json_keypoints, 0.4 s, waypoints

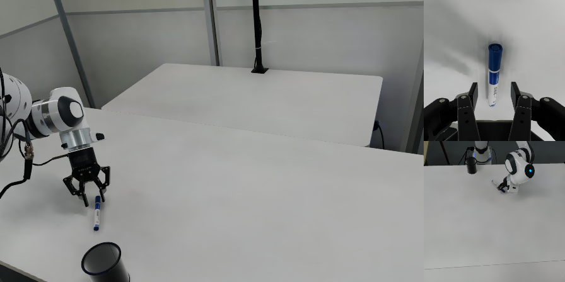R 463 176 37, -34 -37 -86, 72 -69 1, 47. Camera -1 -617 735, 68 48 -55, 50 -86 -13
{"arm": {"points": [504.0, 221.0, 140.9, 438.7, 199.7, 36.9, 487.3, 153.1, 37.7]}}

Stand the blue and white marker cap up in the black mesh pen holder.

{"arm": {"points": [516.9, 230.7, 114.7, 447.7, 199.4, 17.3, 490.0, 159.3, 17.6]}}
